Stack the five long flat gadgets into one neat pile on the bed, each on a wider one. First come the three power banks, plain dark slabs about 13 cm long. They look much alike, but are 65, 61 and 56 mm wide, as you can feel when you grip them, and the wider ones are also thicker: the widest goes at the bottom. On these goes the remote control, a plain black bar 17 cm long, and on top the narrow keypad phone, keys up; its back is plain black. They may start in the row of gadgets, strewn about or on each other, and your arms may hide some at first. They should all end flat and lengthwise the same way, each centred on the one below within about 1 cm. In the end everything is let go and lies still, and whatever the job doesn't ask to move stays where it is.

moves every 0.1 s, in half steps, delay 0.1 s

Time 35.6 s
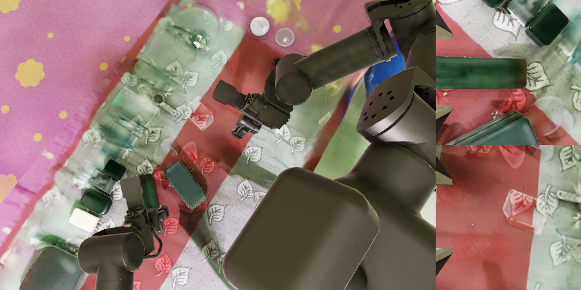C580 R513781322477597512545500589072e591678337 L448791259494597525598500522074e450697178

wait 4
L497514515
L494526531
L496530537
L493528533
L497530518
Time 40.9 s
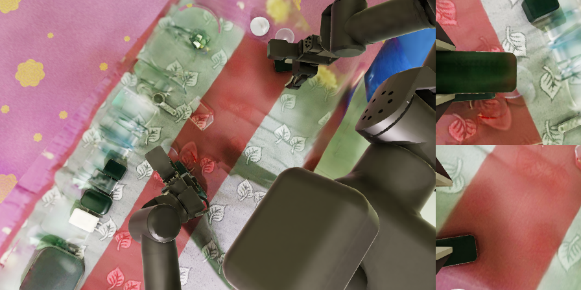C580 R550790360474596501503500600069e602661341 L469784278484596521582501557048e474711189

R536508533502494499500 L518514503500494500490
R528508529502494499500 L512514498
R527508527500490500500 L506516498
R533508532500492500500 L506518498e484496502
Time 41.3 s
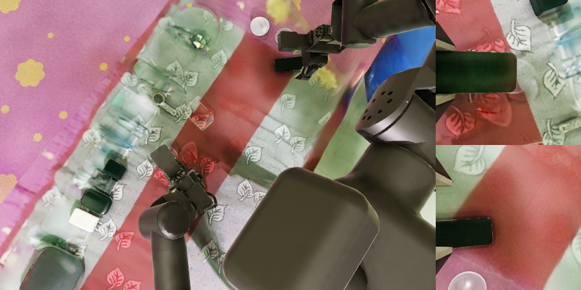C580 R558791367474597499496500600069e602662340 L472787280484596521580501560048e478712191

R519506518e505510493 L504510499e481494502
R516506513502498499500 L498508497
R516504513500498500500 L498508497
R517504515500496500500 L500510497
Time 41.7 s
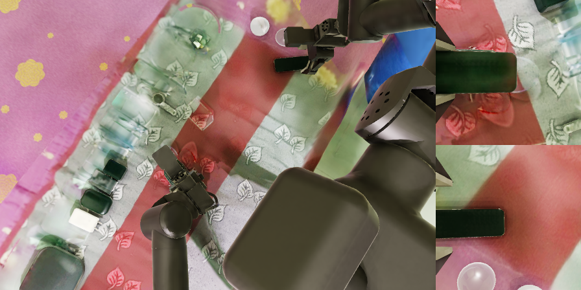C580 R562793371474597498493500600069e602663339 L473789280484596521580500560048e476711191

R512504516 L499508498
R509504511 L499506498
R505502506 L500508500
L500512500e485496504
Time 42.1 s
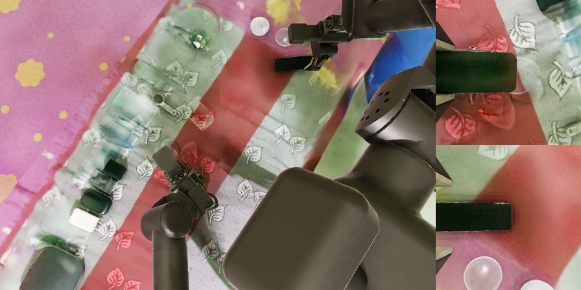C580 R564793374474597498491500600069e602664339 L473791279484596521580500560048e476711191

L500512500e483494504
L498510497
L499506496499500498516
L500504497499500498516
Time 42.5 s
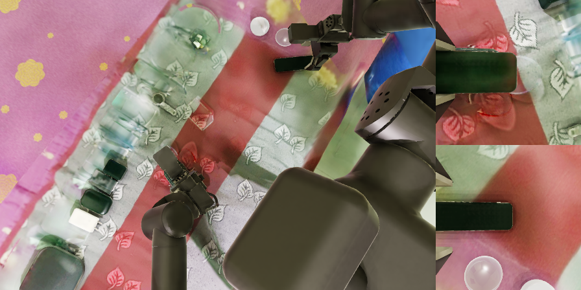C580 R564793374474597498491500600069e602665339 L473793280484596521580500560049e474711192

L499502498498500501513
hold
hold
hold
